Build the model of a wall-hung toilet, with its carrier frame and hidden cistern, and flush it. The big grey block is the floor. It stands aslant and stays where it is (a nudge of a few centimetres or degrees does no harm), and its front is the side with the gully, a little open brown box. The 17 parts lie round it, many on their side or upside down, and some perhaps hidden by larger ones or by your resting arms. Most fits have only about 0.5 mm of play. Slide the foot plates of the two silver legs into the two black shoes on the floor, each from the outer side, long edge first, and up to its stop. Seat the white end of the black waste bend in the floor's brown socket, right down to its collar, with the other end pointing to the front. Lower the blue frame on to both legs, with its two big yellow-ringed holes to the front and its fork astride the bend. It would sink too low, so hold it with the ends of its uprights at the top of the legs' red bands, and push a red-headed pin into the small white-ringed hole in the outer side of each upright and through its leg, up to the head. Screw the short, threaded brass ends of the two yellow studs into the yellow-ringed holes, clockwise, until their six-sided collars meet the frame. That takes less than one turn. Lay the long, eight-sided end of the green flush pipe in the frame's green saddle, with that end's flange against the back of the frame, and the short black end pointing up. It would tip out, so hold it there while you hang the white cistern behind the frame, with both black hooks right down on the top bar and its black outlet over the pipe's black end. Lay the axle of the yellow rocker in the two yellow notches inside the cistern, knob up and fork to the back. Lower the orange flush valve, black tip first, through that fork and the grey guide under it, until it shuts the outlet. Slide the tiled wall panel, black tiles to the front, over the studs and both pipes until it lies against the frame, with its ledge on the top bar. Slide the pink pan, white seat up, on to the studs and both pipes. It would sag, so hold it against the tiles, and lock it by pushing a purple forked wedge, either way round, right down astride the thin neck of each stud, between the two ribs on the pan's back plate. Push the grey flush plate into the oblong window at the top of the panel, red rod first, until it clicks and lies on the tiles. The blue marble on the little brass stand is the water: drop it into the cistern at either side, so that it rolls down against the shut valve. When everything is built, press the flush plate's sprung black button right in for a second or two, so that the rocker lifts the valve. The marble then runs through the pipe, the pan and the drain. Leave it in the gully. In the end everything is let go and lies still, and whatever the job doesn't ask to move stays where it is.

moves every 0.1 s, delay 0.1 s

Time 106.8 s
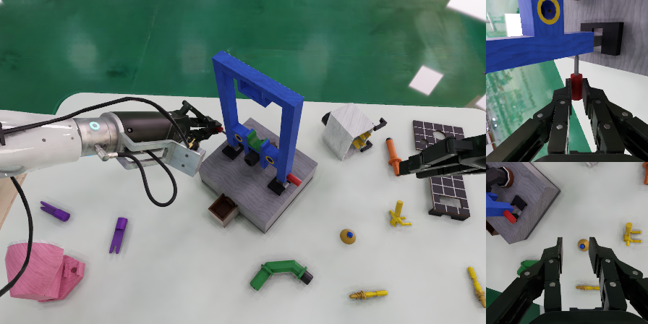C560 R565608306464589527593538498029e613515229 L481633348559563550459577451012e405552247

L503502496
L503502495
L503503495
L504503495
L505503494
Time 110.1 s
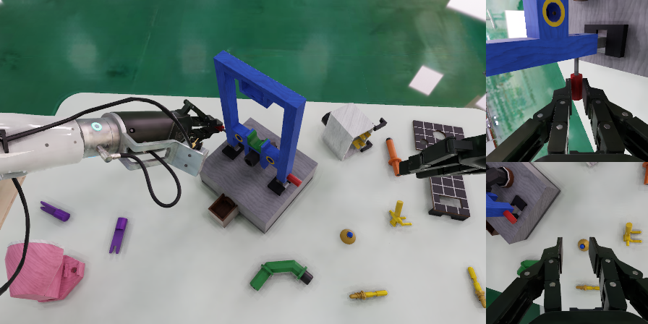C560 R565608306464589527593538498029e613515229 L482632348558563551459577452012e404552246

hold
hold
L499502499
L499502499
L499502499
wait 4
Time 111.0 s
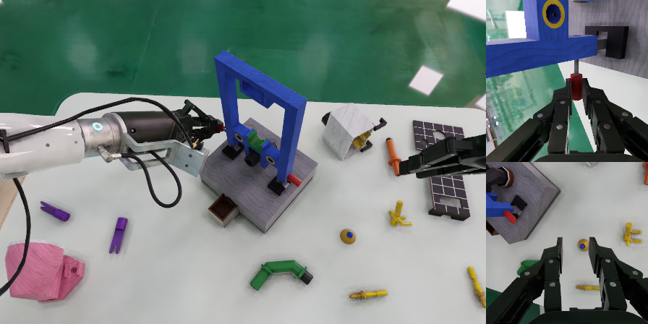C560 R565608306464589527593538498029e613515229 L482632348558563551459577452012e404552246

L499499500
L499497500
L500497500
L500498501
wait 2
L501498501
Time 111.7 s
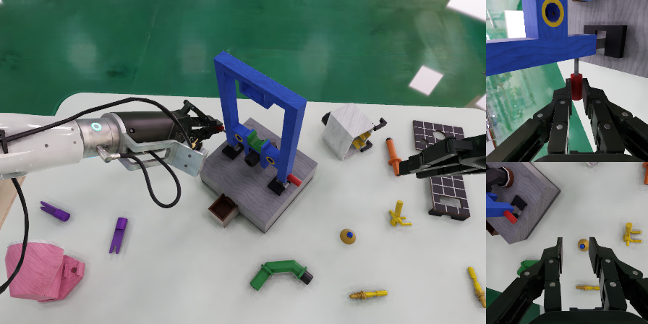C560 R565608306464589527593538498029e613515229 L481631348558563551459577451012e403552246

L501498501
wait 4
L500500500501500501490
L500500499501501502490
L500501497
L502501497
L504501495
L505501494
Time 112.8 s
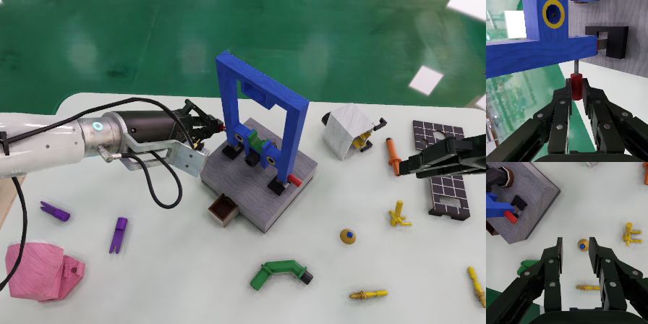C560 R565608306464589527593538498029e613515229 L482631348558563552458577452012e403551246

L504501495
L504502495
L506502493
L506501493
L507501493
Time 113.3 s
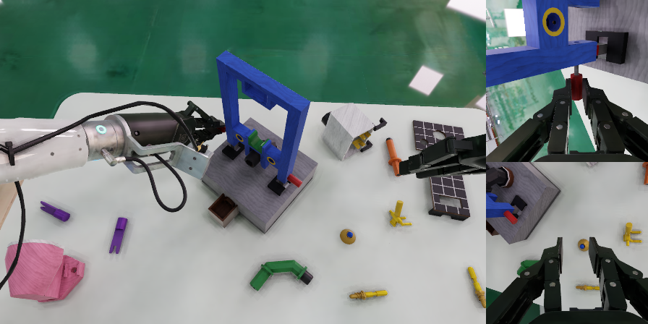C560 R565608306464589527593538498029e613515229 L483631347557563553458577452012e402551246

L500500500500500500490
hold
hold
hold
hold
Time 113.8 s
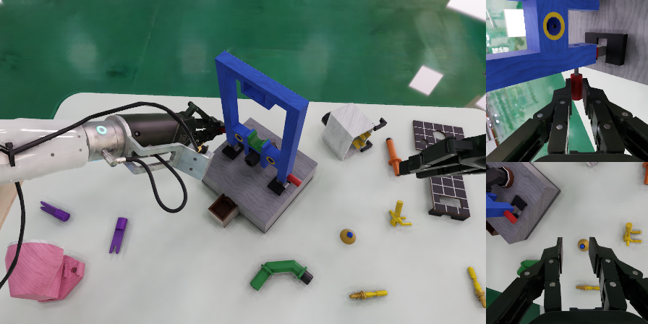C560 R565608306464589527593538498029e613515229 L483631347557563552458577452012e402551246

hold
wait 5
L502500499
L505500498
L505500496
L503500496
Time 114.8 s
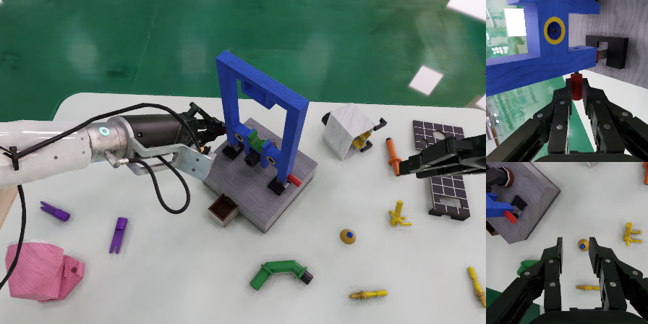C560 R565608306464589527593538498029e613515229 L484631346557563552458577452012e402551246

L502500497
L502500498
L503500498
L502500499
L502500499
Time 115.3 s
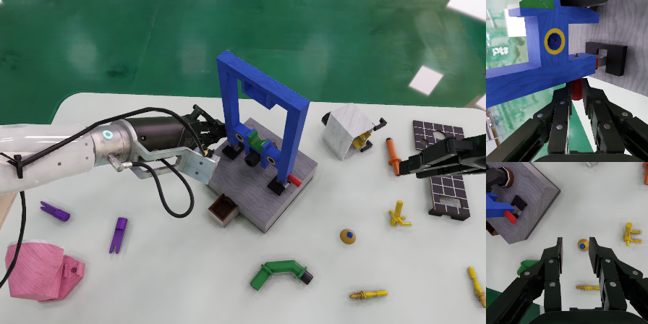C560 R565608306464589527593538498029e613515229 L486631345557563552458577452012e401550245

L502500498
L502499498
L503500498
L503500498
L503500498
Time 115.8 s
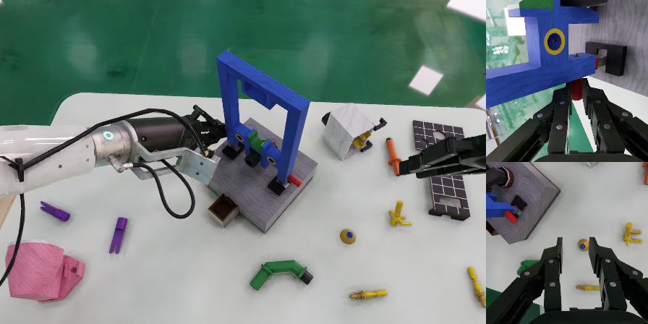C560 R565608306464589527593538498029e613515229 L486631345557563553458577452012e401550245

L503500498
L503500498
L503500498
L502500498
L502500498
L502500498
R508507494499500499505 L502500498500501500519
R516515487497500497505 L502500498500501500519
R524521482496500495500 L497495494499501500515
R525522480496499494500 L491490491499501500505
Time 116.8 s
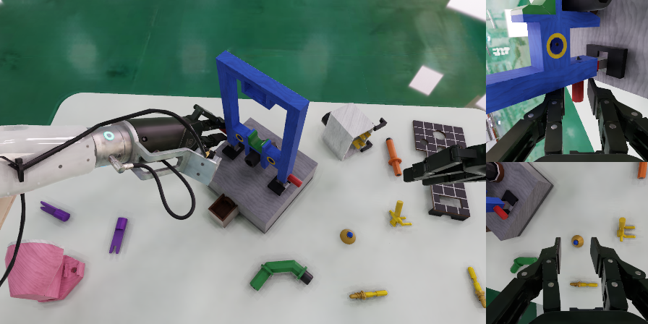C560 R568611303467591525594535497033e614515229 L486630344557563552458577453027e400550245

R524521481496499495500 L488488489
R524521481496500495500 L488487488498499498506
R525522481496500494500 L488487487497498497505
R524521480496499494500 L489488488496497496500
R524521481496499495500 L492491491494495495500
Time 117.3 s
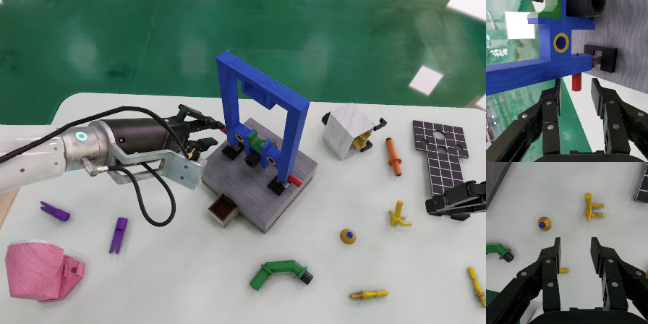C560 R580622294476595518597525497034e615517226 L483624338559563550461577450034e394546241

R525522480496500495500 L491494498492493493500
R525522480496500495500 L495495498493493493500
R524521480496500495500 L495496498492492493500
R524522481496500495500 L495498496492493493500
R525522481497499495500 L494497497492493493500
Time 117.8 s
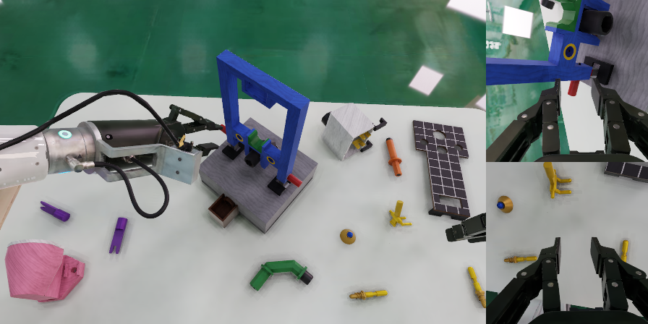C560 R592632284484598511599516496034e616519225 L483621334562562548477573436034e392544240

R525521481496499494500 L494496497491492493500
R525522479496500494500 L494497497491492494500
R523521481496500495500 L495496498492493494500
R523521480496499495500 L495496497492493494500
R525522480496499495500 L495496498491492493500
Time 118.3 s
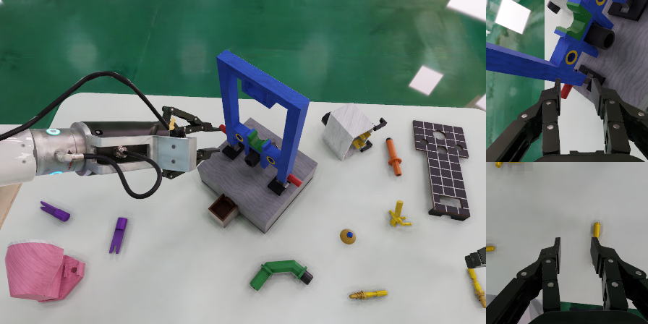C560 R604643275493600505600507497034e617522223 L483619331565561545494563423034e391543239

R524522480496499495500 L495495498492493493500
R515513488497500497500 L495495497490492492500
R504504496 L494495495487490491500
L495495494487489491500
L495493496487489491500
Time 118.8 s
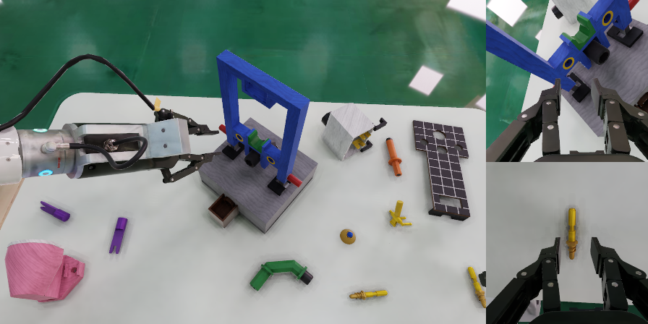C560 R611649269499600500600501498034e616524223 L483617327568560542515545412034e389542237

L495494495487490491500
L495494495487490491500
L495494495486490491500
L495494495486490491500
L495494495486490491500
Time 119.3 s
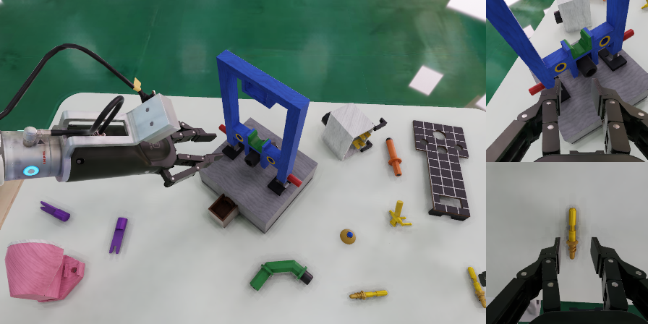C560 R611649269499600500600501498034e616524223 L484613322571558539536517408034e388541236

L495495494486490492500
L494495495486490492500
L495494495486491492500
L495494495485491492500
L496494495485490492500
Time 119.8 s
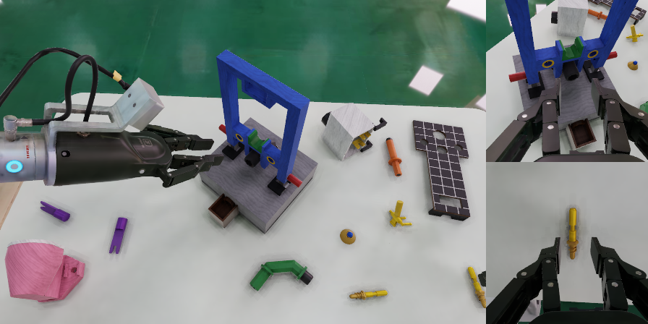C560 R611649269499600500600501498034e616524223 L484610317575557535551486415034e386539235

L496494495485490492500
L495494495485491492500
L495494496487492493500
L496496497489493495500
L496497498490494496500
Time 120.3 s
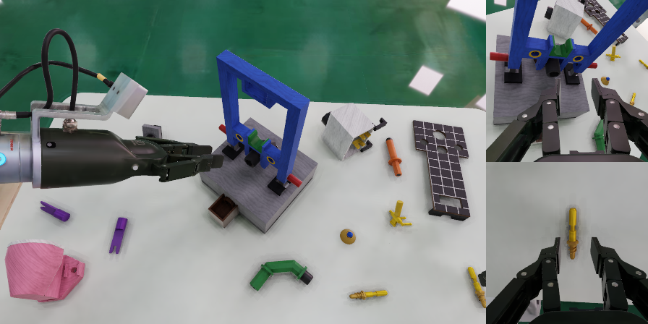C560 R611649269499600500600501498034e616524223 L485607313578554531558457431034e385538235

L496496498491494496500
L496496498490493495500
L495497497490494495500
L495499500494496498500
L495501503
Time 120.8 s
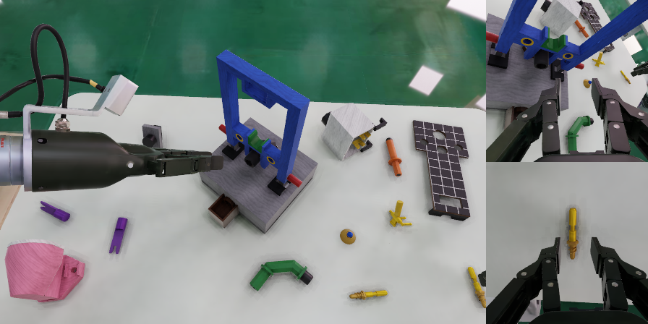C560 R611649269499600500600501498034e616524223 L485605310580553529559440446034e385537234

L496500504
L495501504
L495502504
L495502504
L496501502
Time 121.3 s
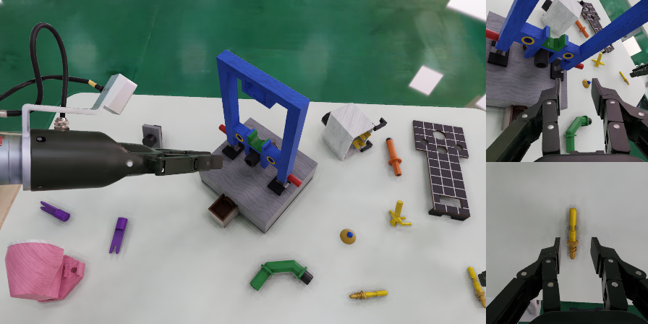C560 R611649269499600500600501498034e616524223 L485604310579553529560440447034e385536234

L498501501
hold
hold
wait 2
L500497496493497497500
L501495493487493494500
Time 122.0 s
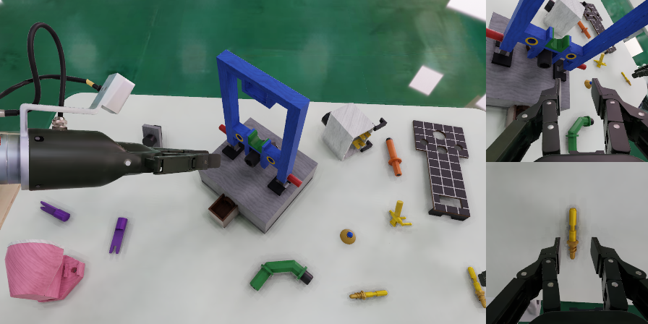C560 R611649269499600500600501498034e616524223 L484605310579554529560439449034e384536234

L501492492484492492500
L500492492484492492500
L500492492484492493500
L501492492484493493500
L501491492483493493500
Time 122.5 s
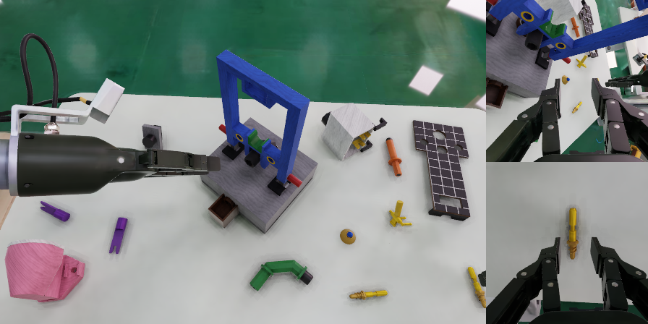C560 R611649269499600500600501498034e616524223 L484602306582551525557421477034e384535234

L501491492483492493500
L502491492484493493500
L501492492483493494500
L501492492483493494500
L502490492484493494500
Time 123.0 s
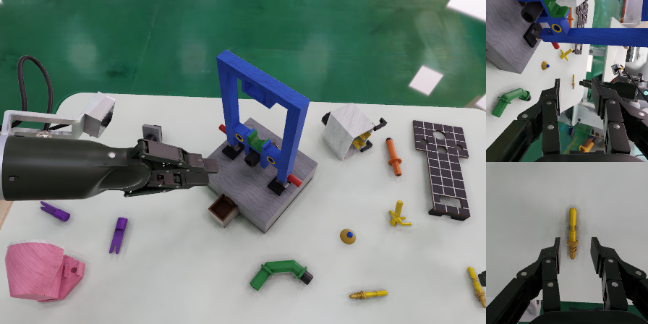C560 R611649269499600500600501498034e616524223 L485598301585549521548413511034e384534234

L500492493483493494500
L500491492483493494500
L501491492483493494500
L502491492483493494500
L501492493482493495500
